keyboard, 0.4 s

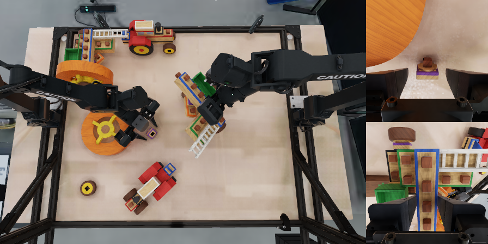R 71 615 173, -53 84 -11, -55 -44 -71, 31. L -123 780 121, 50 78 -38, 61 0 79, 56. Camera 805, 0 98 20, 100 0 0

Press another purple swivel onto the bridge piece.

R> x31 L> d1 f2 s1 x42
